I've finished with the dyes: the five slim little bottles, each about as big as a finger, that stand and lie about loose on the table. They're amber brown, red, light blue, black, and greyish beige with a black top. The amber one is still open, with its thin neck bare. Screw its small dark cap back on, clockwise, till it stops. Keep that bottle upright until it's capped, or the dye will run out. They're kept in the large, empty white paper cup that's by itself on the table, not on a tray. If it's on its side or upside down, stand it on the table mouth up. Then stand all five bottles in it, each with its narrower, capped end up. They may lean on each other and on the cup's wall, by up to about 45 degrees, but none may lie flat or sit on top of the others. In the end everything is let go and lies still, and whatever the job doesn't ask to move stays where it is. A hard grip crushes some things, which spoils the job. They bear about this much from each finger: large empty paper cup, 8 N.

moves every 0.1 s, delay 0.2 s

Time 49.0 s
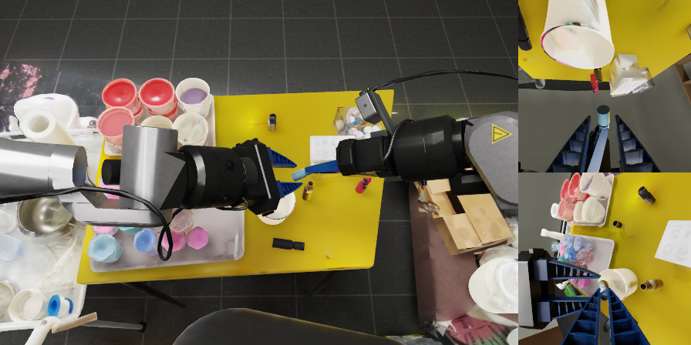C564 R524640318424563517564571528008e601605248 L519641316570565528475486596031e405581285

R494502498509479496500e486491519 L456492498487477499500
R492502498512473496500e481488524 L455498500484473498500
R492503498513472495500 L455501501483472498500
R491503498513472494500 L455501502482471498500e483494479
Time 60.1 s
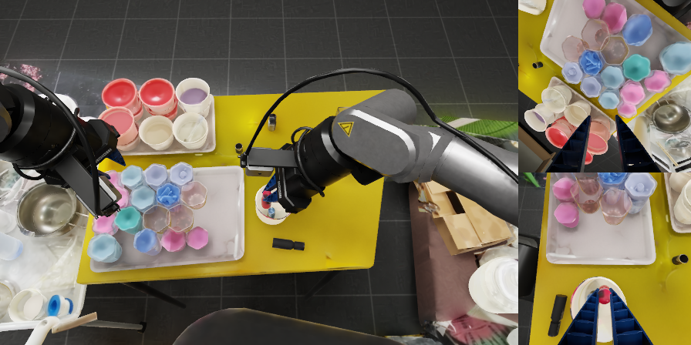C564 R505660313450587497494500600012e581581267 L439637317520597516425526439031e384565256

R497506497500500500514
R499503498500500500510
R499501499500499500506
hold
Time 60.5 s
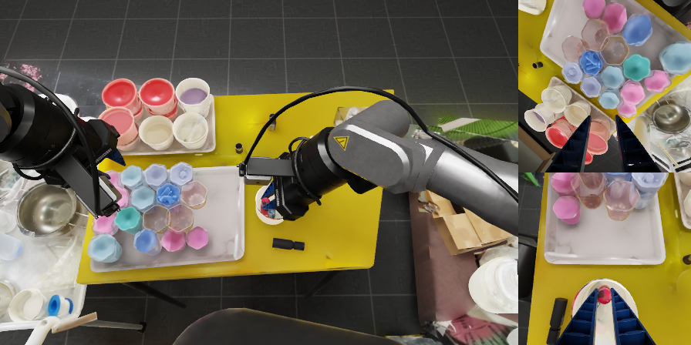C564 R505663311450587497494500600019e582584267 L439637317520597516425526439031e384565256

hold
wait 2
R500492500
R500484500
R502470499502501502500
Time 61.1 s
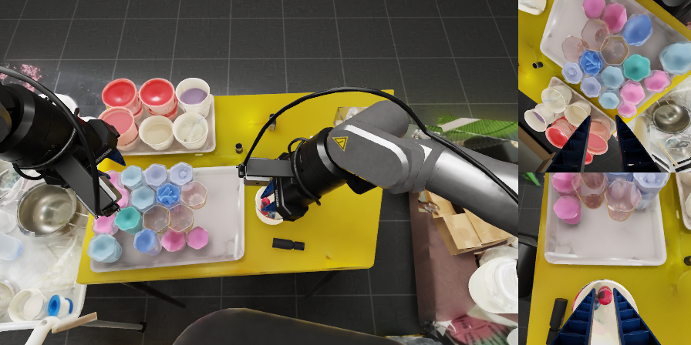C564 R505663310450587496493501600022e582583266 L439637317520597516425526439031e384565256

R505462496502501503500
R522470485504504509507
R535483473505507515507
R546506465504509516510e565518436
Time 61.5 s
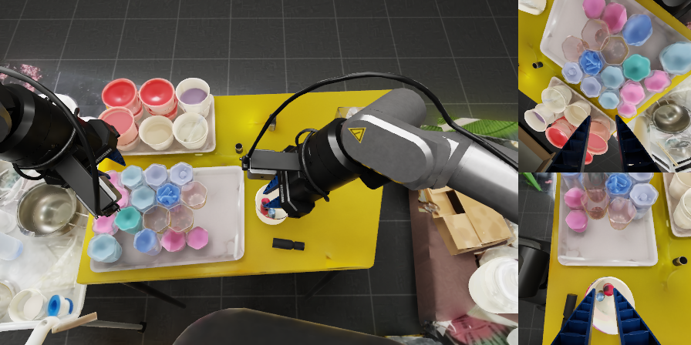C564 R506652309446584499495498600023e588580261 L439637317520597516425526439031e384565256

R544518466504509516506e553524433
R535531471502507513506
R527537477501506510500
R516530485500505506500
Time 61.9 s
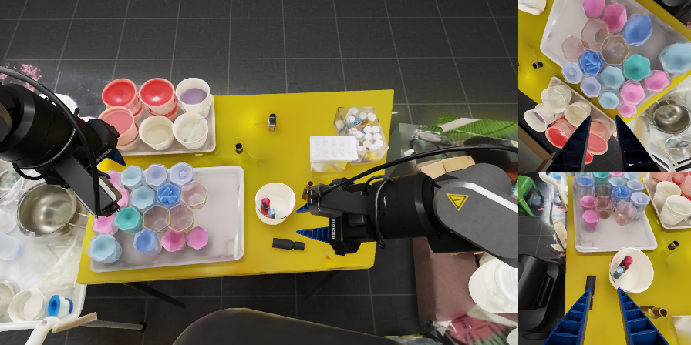C564 R522654297430570512506490599034e609584239 L439637317520597516425526439031e384565256

R511523490499504503500
R503510496
R502504499
R501499502
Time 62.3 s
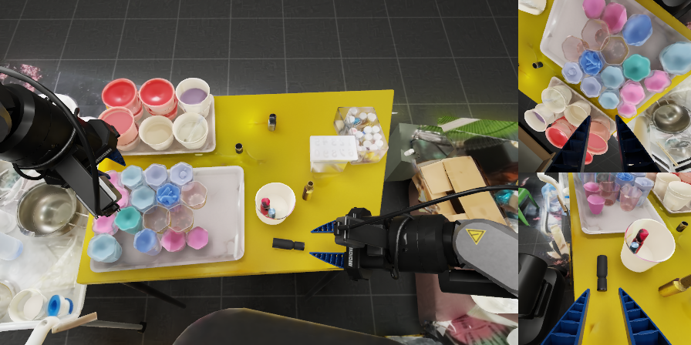C564 R528665291425564516512489599036e614590230 L439637317520597516425526439031e384565256

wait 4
R497505501
R493511502
R489517500
R488518500
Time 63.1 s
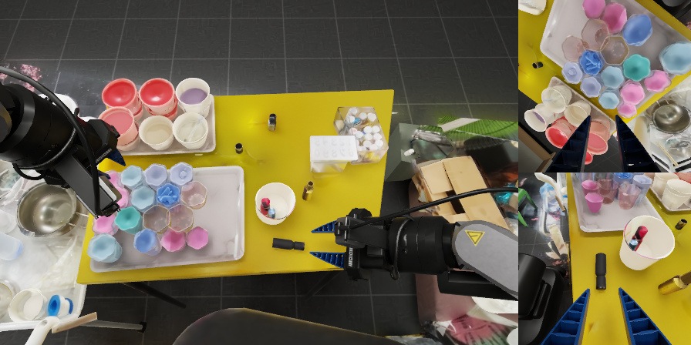C564 R527666292425564517513489599036e614592230 L439637317520597516425526439031e384565256

R489516499499499500494
R491513499499499500494
R495508500499500500487
R498504499499500500487
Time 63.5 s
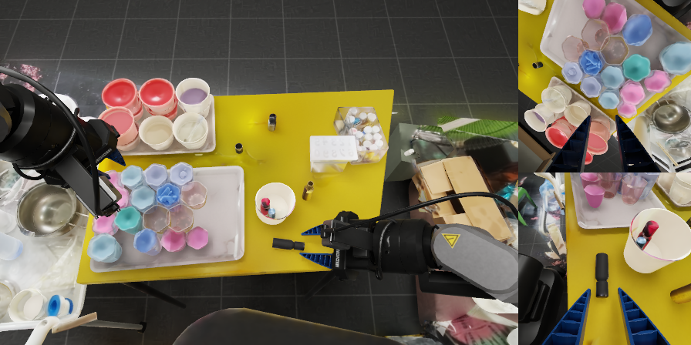C564 R523672292425564517512489599033e612596233 L439637317520597516425526439031e384565256

R499502499500500500487
R499501499500500500488
R499501498500500500490
R499501498500499500492
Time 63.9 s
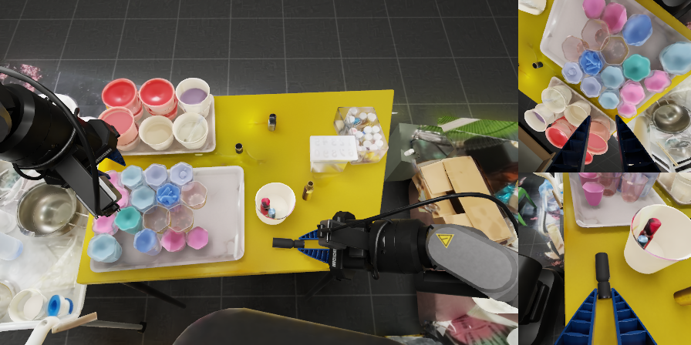C564 R523673293425564517513489599015e611597234 L439637317520597516425526439031e384565256

R499501498500500500493
R500501499499500500495
R500500499500500500495
R500500500500500500504
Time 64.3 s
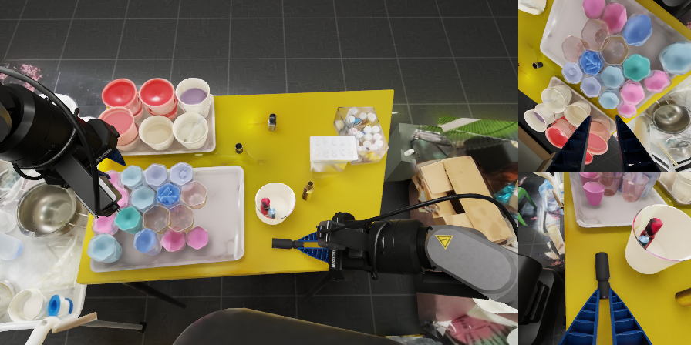C564 R522674292425564516513489599011e611597234 L439637317520597516425526439031e384565256

hold
hold
hold
R500491500
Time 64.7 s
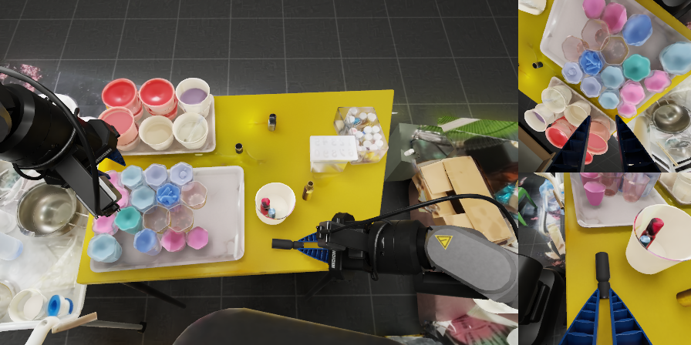C564 R522674292425564516513489599011e611596234 L439637317520597516425526439031e384565256

R500481500
R498467504506494496500
R495457508512488491500
R492457512518482486500
R491462513520479484500
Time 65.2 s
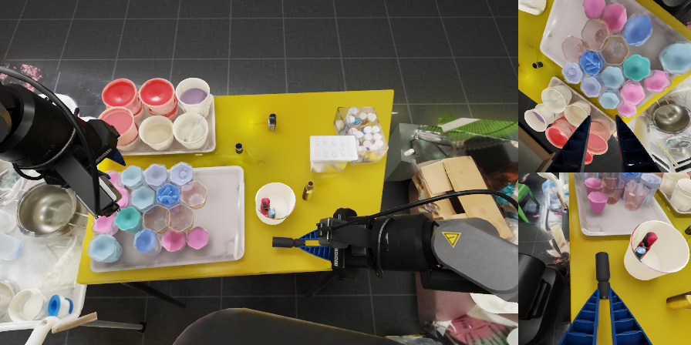C564 R522665292427567515507486599011e611591235 L439637317520597516425526439031e384565256

R489470513521478483500
R488475513521477483500e486488521
R488479512520477483500e485491521
R488479513521478484500
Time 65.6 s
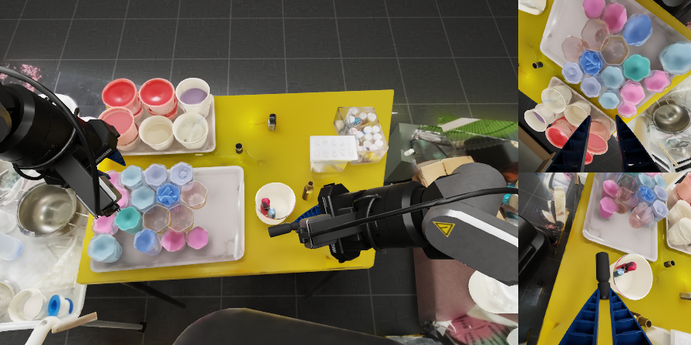C564 R520652297441579515472462588011e608581242 L439637317520597516425526439031e384565256

R488481513521477483500
R488483512520477483500
R488486511520478483500
R489487511520478483500
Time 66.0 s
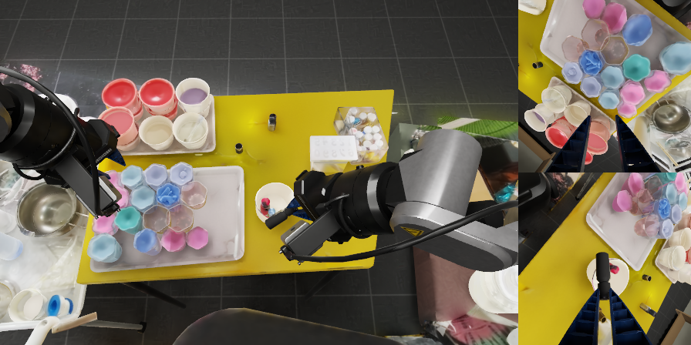C564 R516646303456587523436452560011e601576250 L439637317520597516425526439031e384565256

R489488511520477483500
R489489512520478483500e483496514
R489492511520478482500e484499513
R488494510520478483500
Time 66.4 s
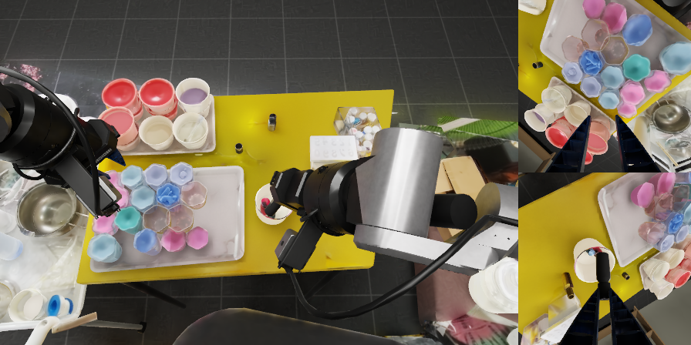C564 R513641308470588537411461522011e594572256 L439637317520597516425526439031e384565256

R489501509519478483500
R490506509519478483500
R491508507515483486500
R494509504511487489500
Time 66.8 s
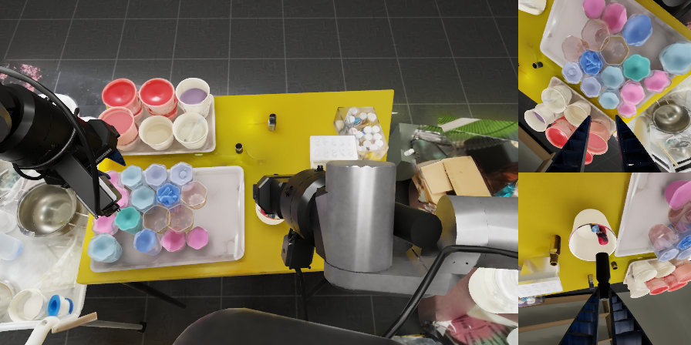C564 R509640313478581554403485484011e588571261 L439637317520597516425526439031e384565256

R496505501506493495500
R499502499
hold
hold
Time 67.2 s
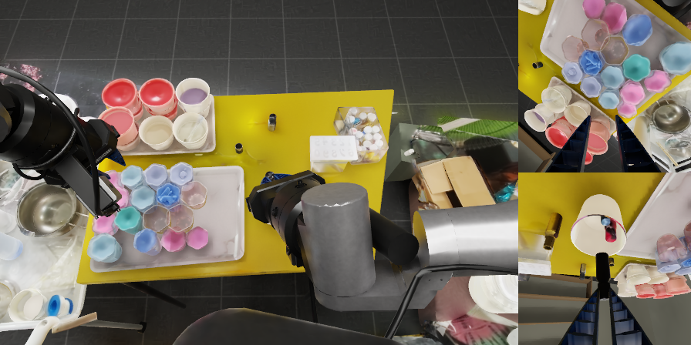C564 R507642315479576561405500468011e586573263 L439637317520597516425526439031e384565256

hold
R504506500
R509511499
R508520498
R503525499
R500529498
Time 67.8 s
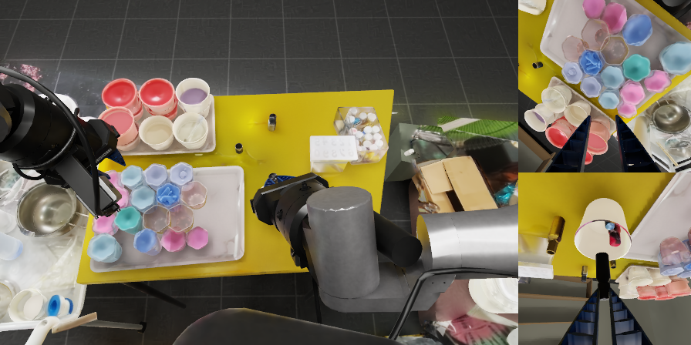C564 R509645316479576562405500468011e587575263 L439637317520597516425526439031e384565256

R500528499
R497524499
R494520499
R494515499
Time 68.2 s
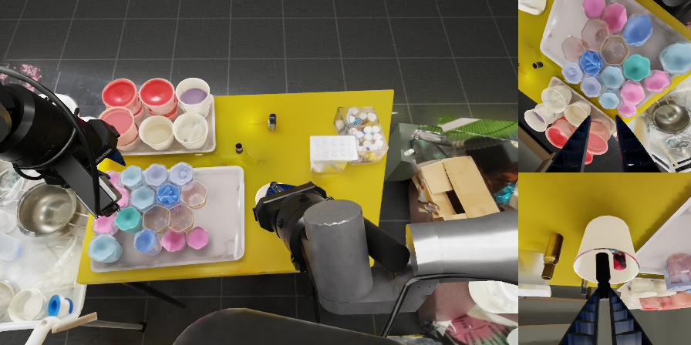C564 R509655315479576562405500468011e586581264 L439637317520597516425526439031e384565256

R496513499
R498508500499500499514
R499504500499500499512
R500500501500500500507e502505499
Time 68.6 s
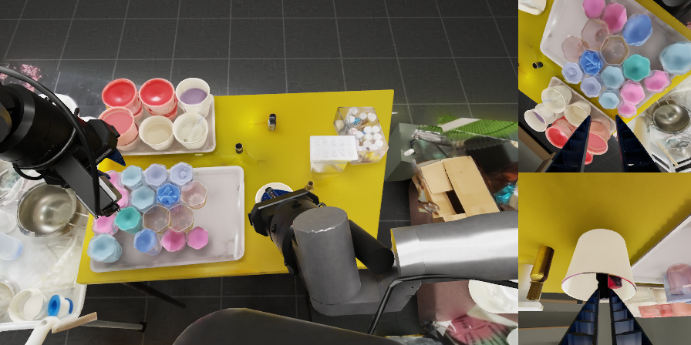C564 R507661315479576561405500468013e584585265 L439637317520597516425526439031e384565256

Re502505499
hold
hold
hold
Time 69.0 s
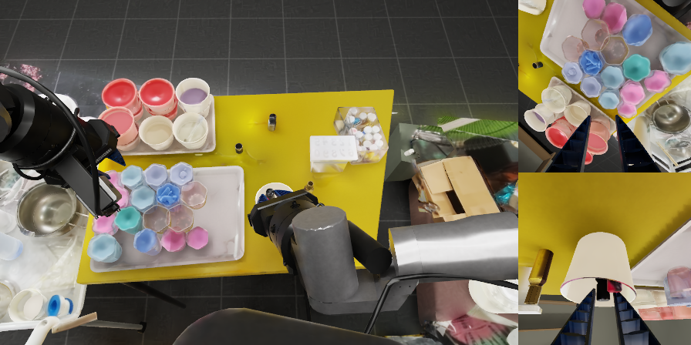C564 R507661315479577561405500468022e584586265 L439637317520597516425526439031e384565256

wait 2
R500492500
R500483500
R500479515499502500500
R500480528498504499500
R501488546497508499507
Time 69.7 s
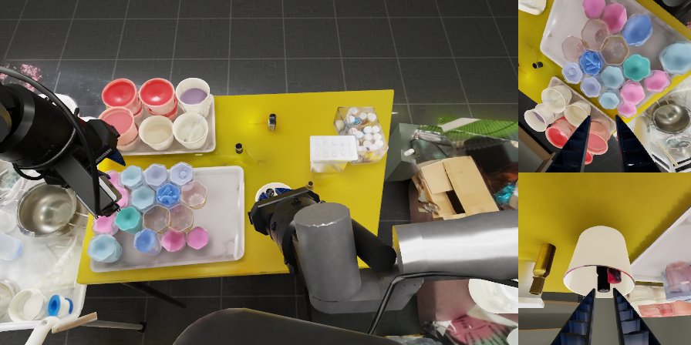C564 R508658316480578560405500469022e584584265 L439637317520597516425526439031e384565256

R500497555495509500507
R501501560495510499508
R502501560495510499505e465512514
R500501554495509500507e462514512
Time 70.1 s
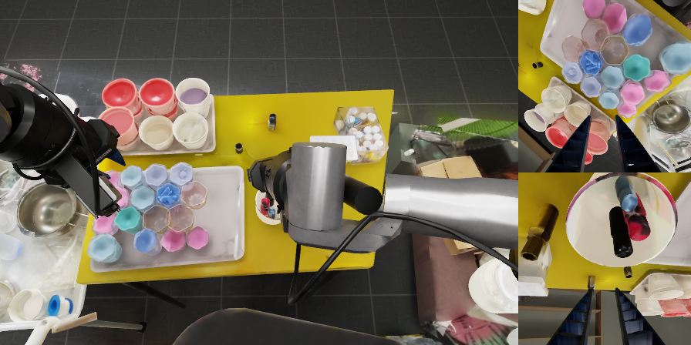C564 R509655334488582556402500479029e577581269 L439637317520597516425526439031e384565256

R501504548495510500505
R500503535496507500500
R498500525498504500500
R499499513
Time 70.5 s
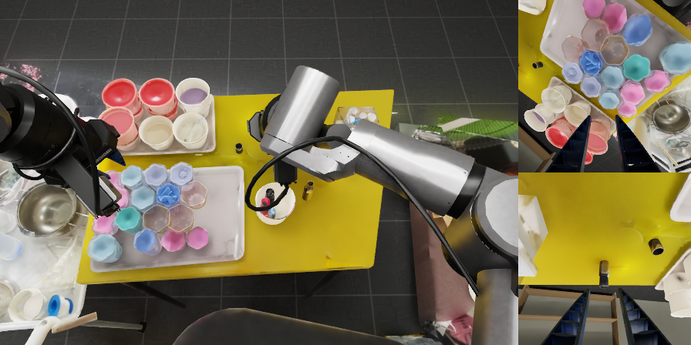C564 R511656355496586551400500491036e563585274 L439637317520597516425526439031e384565256

R497499503
R498499500
hold
hold
